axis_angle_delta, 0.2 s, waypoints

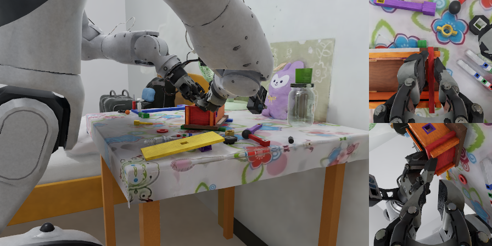R 372 -114 106, 19 91 -38, -44 -27 -86, 18. L 401 -50 78, 52 -48 -70, -68 -74 0, 8. Camera -22 -813 207, 41 89 -20, 91 -42 0

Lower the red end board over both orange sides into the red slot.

right position: 0.3 -0.1 -0.1; rotation: -0.72 -0.48 0.50 4.2; gripper: 4.0
left position: -0.1 0.0 -0.3; gripper: 2.3
